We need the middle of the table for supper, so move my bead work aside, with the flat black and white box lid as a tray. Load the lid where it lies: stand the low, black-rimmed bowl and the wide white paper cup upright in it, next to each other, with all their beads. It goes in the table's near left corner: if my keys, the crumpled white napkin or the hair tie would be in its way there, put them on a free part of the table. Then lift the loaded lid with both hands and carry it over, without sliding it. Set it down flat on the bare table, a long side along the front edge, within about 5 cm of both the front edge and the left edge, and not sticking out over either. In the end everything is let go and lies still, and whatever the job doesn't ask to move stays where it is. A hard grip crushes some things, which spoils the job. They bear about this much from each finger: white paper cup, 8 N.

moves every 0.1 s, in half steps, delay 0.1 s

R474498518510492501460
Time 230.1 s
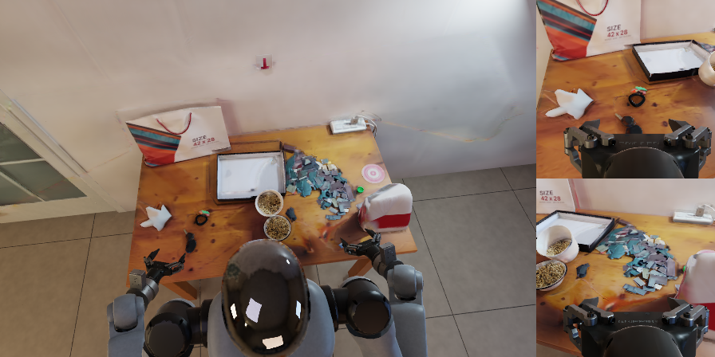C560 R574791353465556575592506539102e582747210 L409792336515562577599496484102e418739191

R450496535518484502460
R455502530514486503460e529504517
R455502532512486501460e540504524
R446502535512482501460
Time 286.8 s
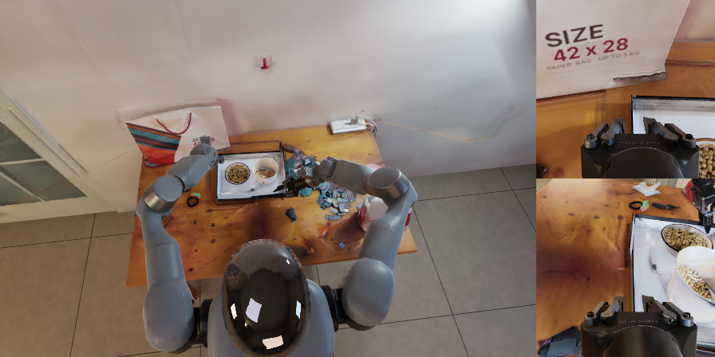C560 R500819410422562492485494599028e589708354 L436827455502589545599493509029e413707346

R488508501 L494502499
R490510499 L498504498
R490508499 L498504498
R492508499 L498504496
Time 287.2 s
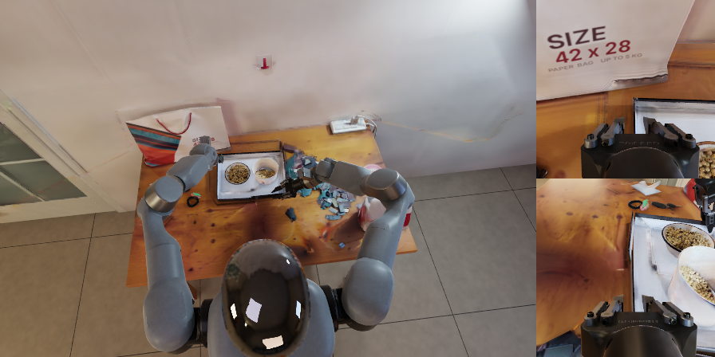C560 R498821410422562492485494599028e588711354 L435827455502589545599493509029e414707347

R490508499 L500502496
R490508499
R494504501
hold
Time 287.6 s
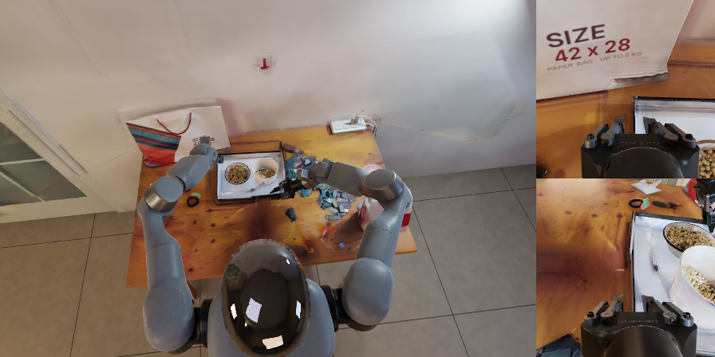C560 R497823410422562492485494599028e587712355 L436827455502589545599493509029e414707347

hold
hold
hold
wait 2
R498500498500500500472 L500500500500500500471
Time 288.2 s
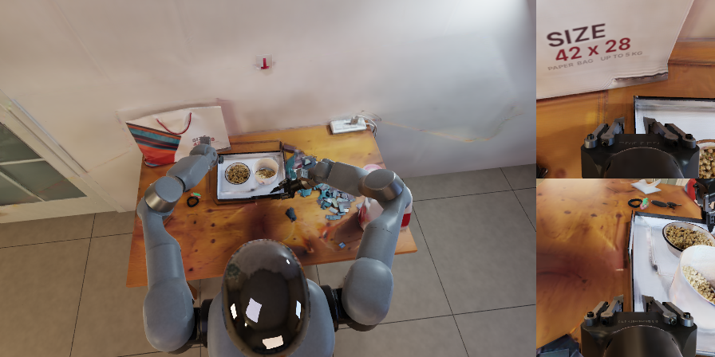C560 R497823410422562492485494599028e586712355 L435827455502589545599494509029e414707346

R498500498500500500472 L500500500500500500471
R500500498500500500482 L500500500500500500482
R500500500
hold
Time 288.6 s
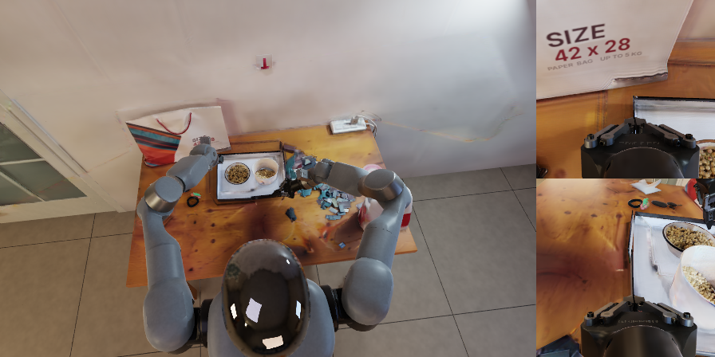C560 R496823410422562492485494599002e587711355 L436827455502589545599493509003e414707346

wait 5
R500482500 L498484500
R500466500 L498466500
R498442500 L496444500
R494430497 L492432495
R478440480500498502499 L474442475
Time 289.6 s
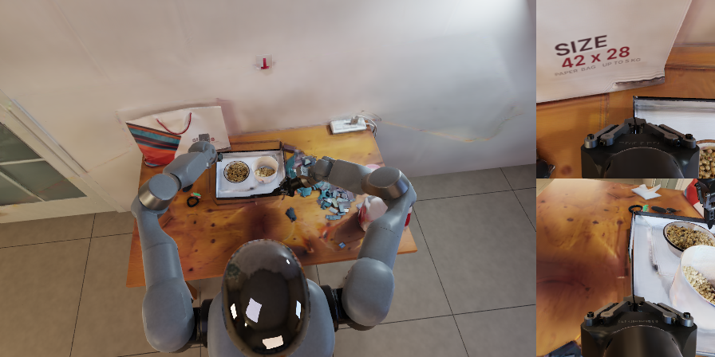C560 R496814409422562492485494599002e590707354 L435818454502590544599494509003e409700345

R463456464e523482490 L460458460
R469474467e517494492 L467482465
R467484465 L467492463500498502499
R460490460 L456496456
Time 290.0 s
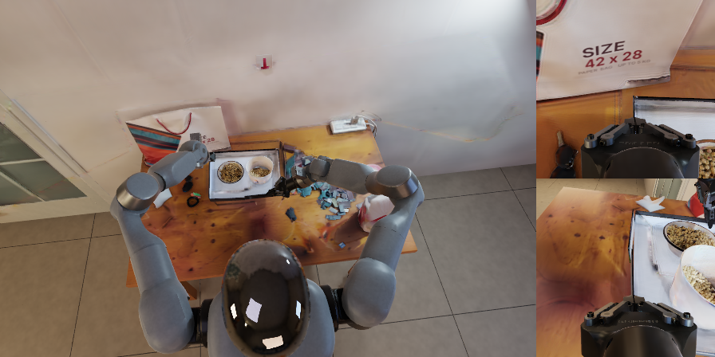C560 R490809403422562492485494599002e592703353 L429812447502589545599493509002e400692341

R461492464 L460500460
R463494464502496500499 L462502460
R458492460 L454498457
R461492464e502510498 L460502460e457496468
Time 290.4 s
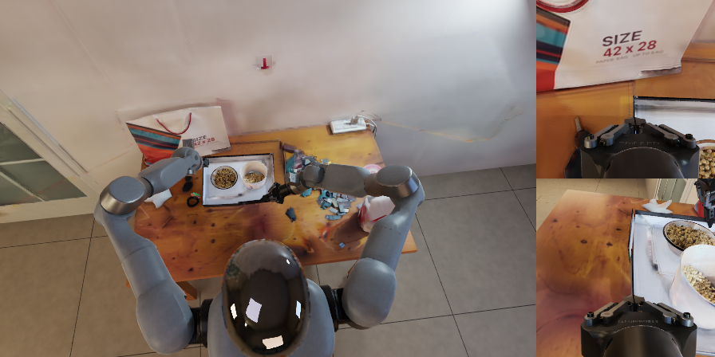C560 R483809396422562491484494599002e592702353 L422812440502589545599493510002e393689336

R463494462e502516498 L462504458e457498468
R458494458 L456500456
R463494464 L461500462498498500499
R461494464500498502499 L459500462
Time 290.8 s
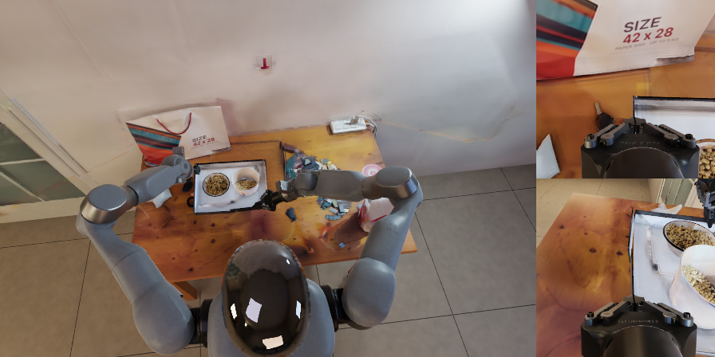C560 R475809388423563491483494598003e592704353 L414812431502590544599493510003e384687329

R456496460 L452498455
R461496464 L460502460
R463496462 L464502460500498500499
R456496460500498502499e492520501 L456498458
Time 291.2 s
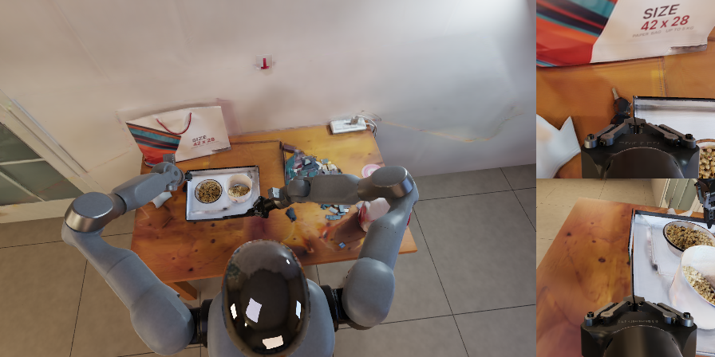C560 R468809380422562491483494598003e589705354 L406812423501590544599493510002e376686321

R461494464e492522501 L459502462e464504458
R463496462 L461502462e466508457
R456494458 L454498457
R459494462 L459500462500496502499
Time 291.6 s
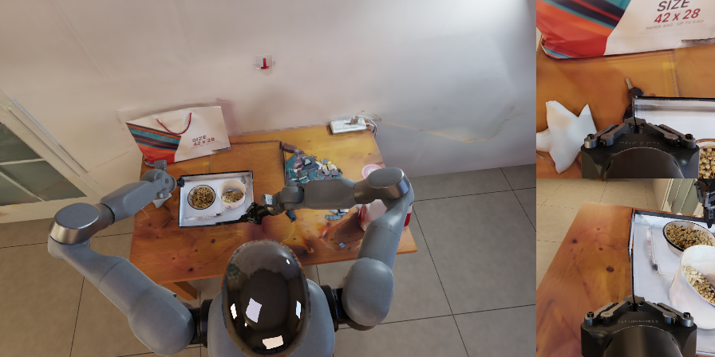C560 R461809373422562490482494598003e587708355 L399812415501590544599493511002e371686314

R461494462 L459500462
R456494460 L454496457
R461494462500498502499 L460502460
R461496462e486526503 L462502460
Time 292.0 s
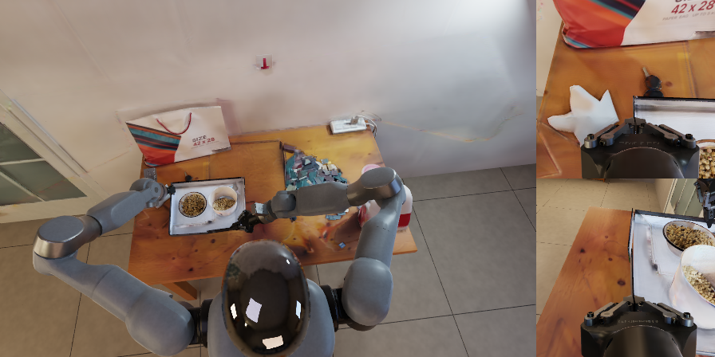C560 R453809365422562489482494598003e583710357 L391812407500590544599494512002e365685305

R454494459500498502499e480532502 L452498457
R461494464 L459502462e477512450
R461496464 L461502462e479514448
R454494459 L454498459502498500499
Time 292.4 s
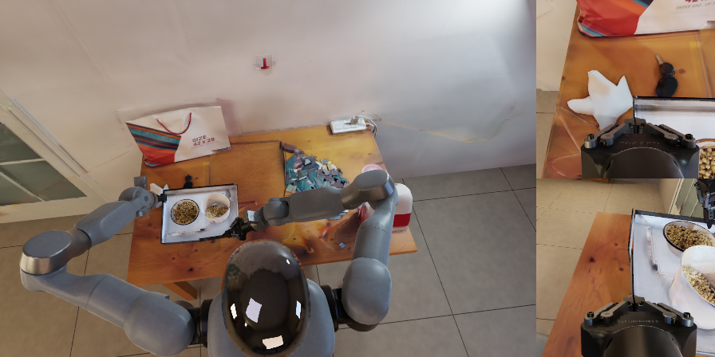C560 R445809357422562489481494598003e579715357 L383812398500590544599494512002e360687294

R461494462 L459502462
R461494462 L461500462
R454494459500498500499 L452496459
R461494462e476532498 L458502460
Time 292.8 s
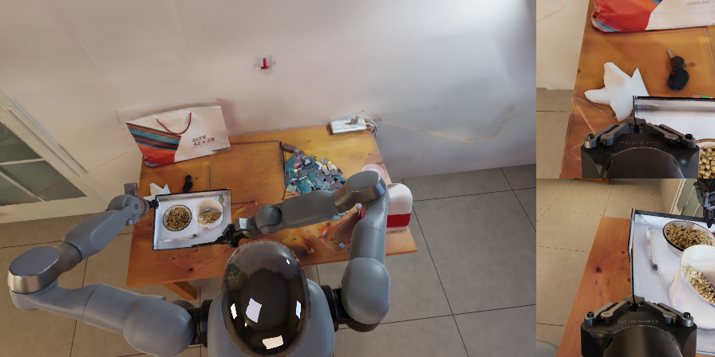C560 R437809348423562488480494598003e573719358 L374812389500590544599493513002e357689284

R461496462e480538494 L461502462500498500499
R454494457 L454496459
R461494462 L459502462
R461498462 L461504464500496502499
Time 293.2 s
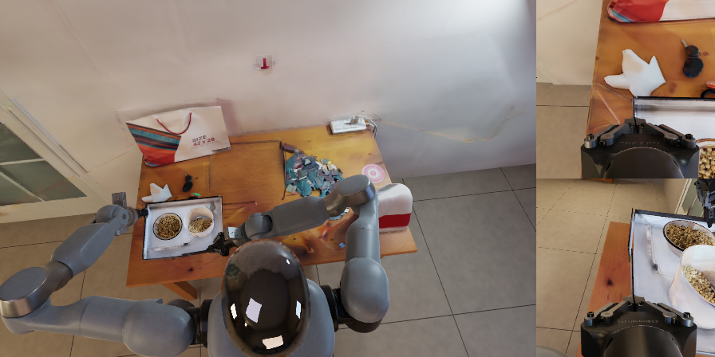C560 R431809341423563487480494598003e567724358 L367813382500590544599493513002e355692273

R454502459500498502499 L454502459
R461502462 L459506462
R470518473e477538488 L468522473
R472528479e479546484 L472530481
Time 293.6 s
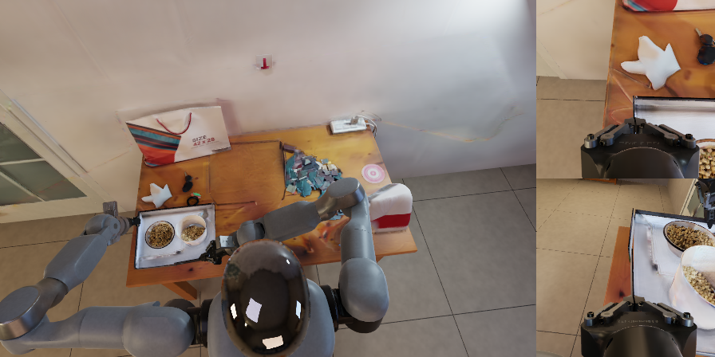C560 R424811334423563487478494597003e560729357 L360814375499590545599494514003e354696264

R472532475 L470538473
R483516488 L479520486
R490516499 L488518497
R496520504 L492522501
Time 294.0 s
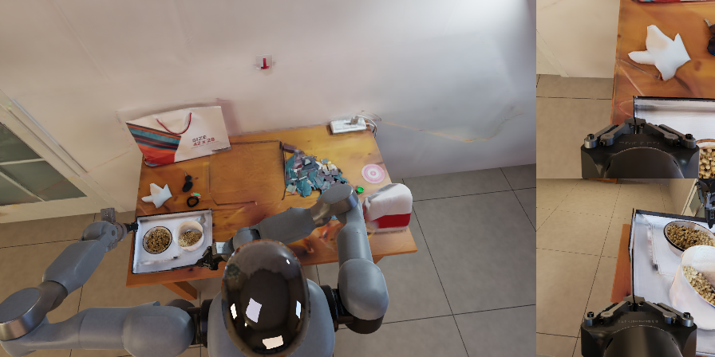C560 R421816331423562487479495598002e557735355 L357820371499589545599494515002e354696264

R496522500 L494526499
R496518502e503526488 L494522499
R496514502e505526486 L492516499
R496510502 L494514499
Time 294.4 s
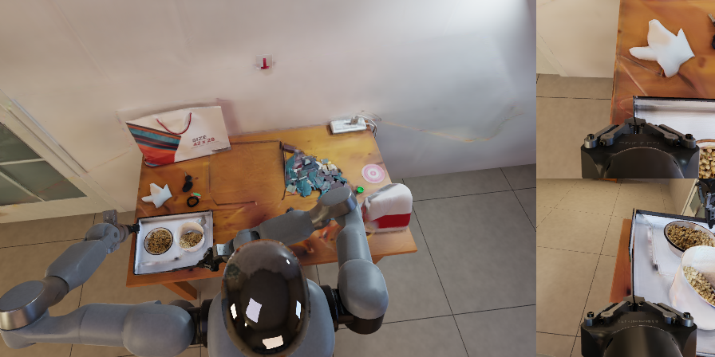C560 R421820330423562486478494597003e557737354 L357824371499590544599494515002e354695268

R496508504 L494512503
R496508504 L494510503
R496508502 L494512501
R496508502e505516490 L494510499
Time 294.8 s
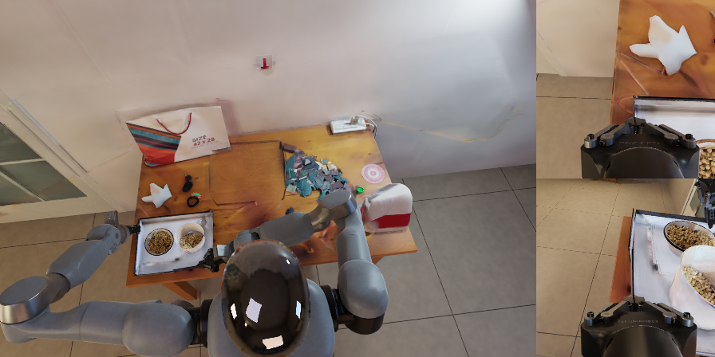C560 R420822331423562487479495598003e557740353 L357826371499590545599494515003e354694270

R498504502e505514490 L494506497
L496504498
L496502500
L496502500
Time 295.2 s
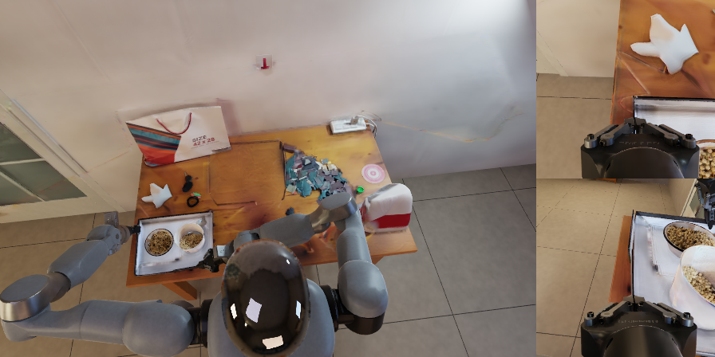C560 R420823331423562486478494597002e558742352 L357827371499590544599494515003e354694271

L496502500
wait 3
R500500500502500500527 L498500500500498500526
R500500500502500500527 L498500500500498500526
R500500498500500500521 L502500500500500498521
R500502498498500500506 L506498503500500498506
L504498502
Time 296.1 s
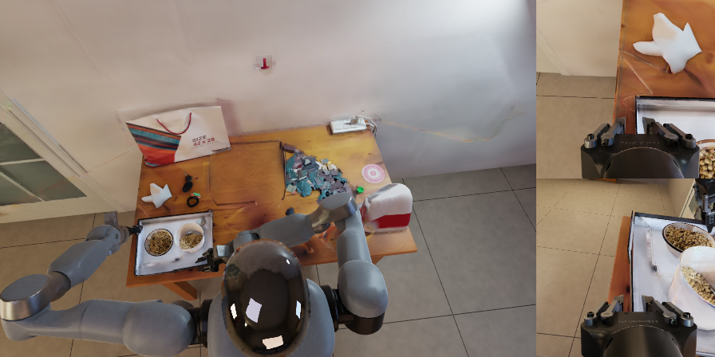C560 R420823331423562487478494597027e558742352 L356827371498590544599494515027e354694272

L504498502
L506498503
L506500501
R518486502 L505476488
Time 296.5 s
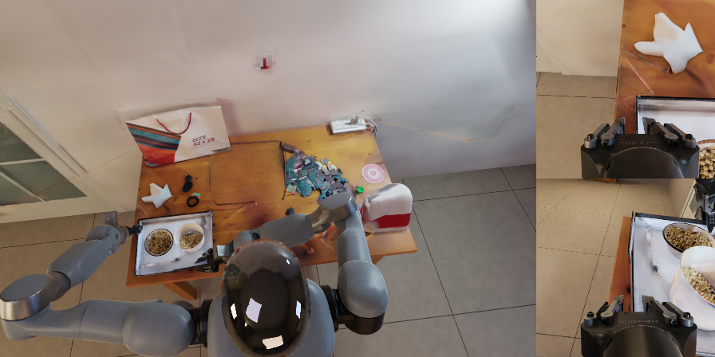C560 R420823331422562487478494597028e558741352 L356827371498590544599494516027e354695270

R534472503 L502452476
R550452507 L503424470
R556440505 L509408473
R552426505 L509394485
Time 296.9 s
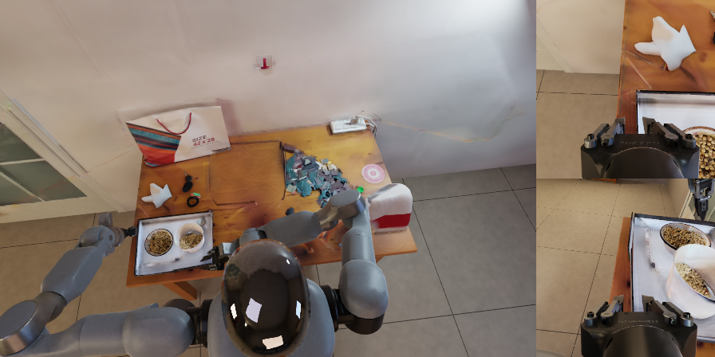C560 R429816332423562487479495598028e567737353 L356815364498590543599495516027e355700254

R546418502 L507390493e508462453
R528430499 L504434496
R514452499 L503474492e501470494
R506468497 L500494496
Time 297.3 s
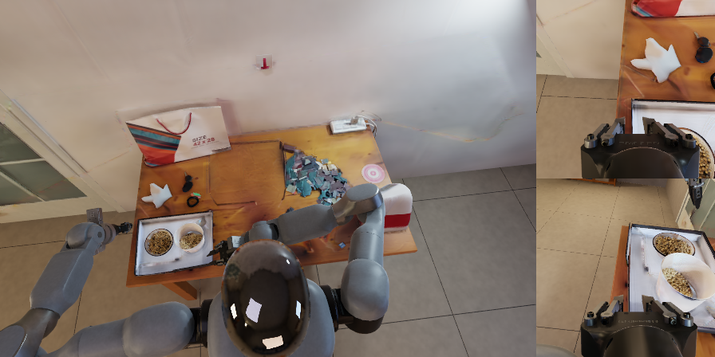C560 R435804333423562487479495598028e575730354 L356801363499590544599494516027e356700245

R506474501
R504480500e499466512
R504484500e497462516
R504488498
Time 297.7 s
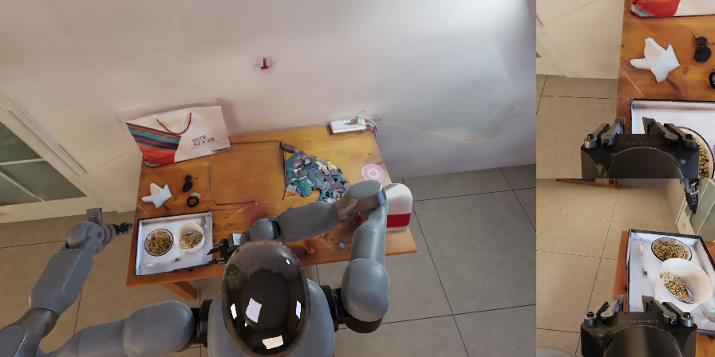C560 R436800333422562487479495598028e576726355 L357801363499590544599494515027e356699245

R504488496
R504488496
R506488501e497470510 Le500486504
R502490500e495472510 Le500486504
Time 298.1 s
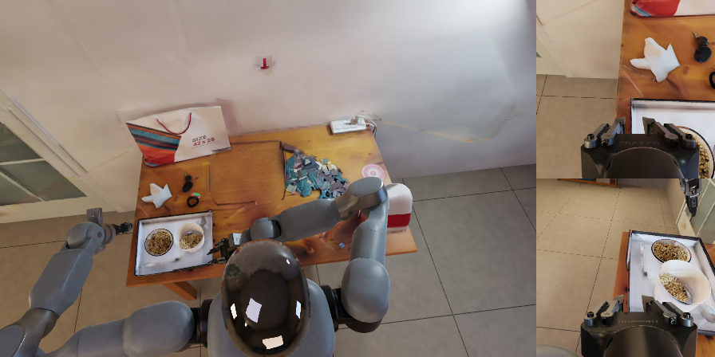C560 R437797332422562487479495598028e576723356 L356801363499590544599494516027e356698245

hold
R500500496 L504500502
hold
hold
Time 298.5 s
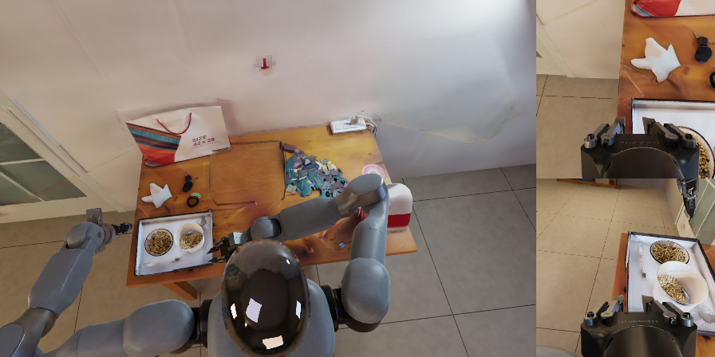C560 R437797333422562487479494598028e576720357 L356801363498590544599494516027e356697245

hold
hold
hold
hold
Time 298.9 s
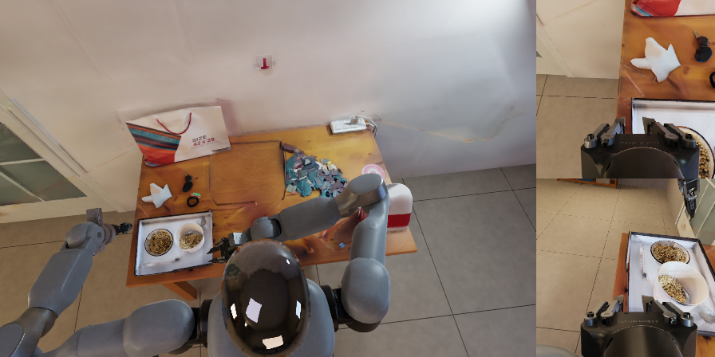C560 R437797333423562487479494598028e576720357 L356801363498590544599494516027e356697245

hold
hold
hold
hold
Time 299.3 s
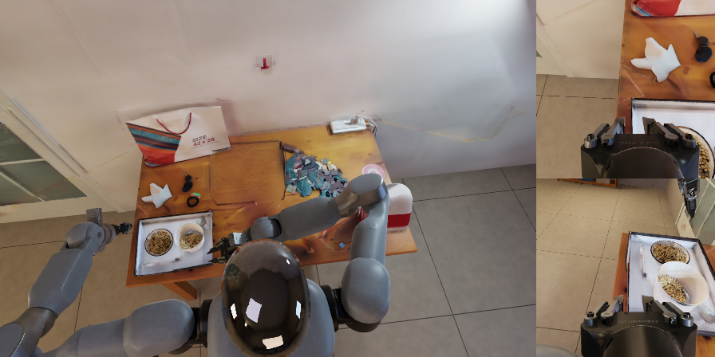C560 R437797333423562487479494598028e576720357 L356801363498590544599494516027e356697245

hold
hold
hold
hold
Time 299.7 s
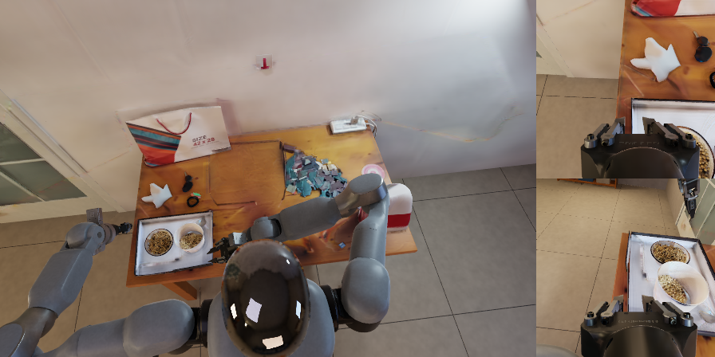C560 R437797333423562487479494598028e576720357 L356801363498590544599494516027e356697245

hold
hold
hold
hold
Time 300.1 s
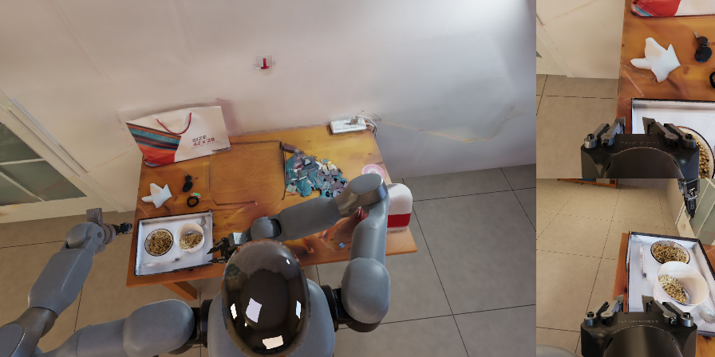C560 R437797333423562487479494598028e576720357 L357801363498590544599494516027e356697245

done
